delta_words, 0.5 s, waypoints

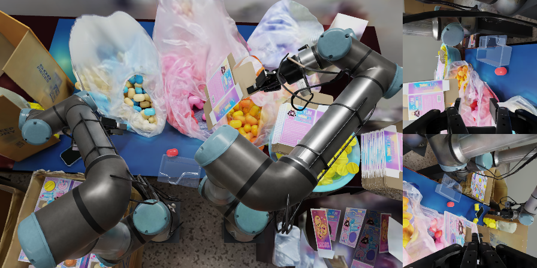R 164 807 483, -80 58 -15, -56 -82 -12, 2. L -294 971 413, 89 45 8, -46 89 1, 50. Camera 1209, 0 93 38, 100 0 0

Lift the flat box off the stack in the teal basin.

R left 42 up 2 away 7 cw 3 tipright 1 close 1 L left 8 up 10 away 8 ccw 2 tipright 8 close 1
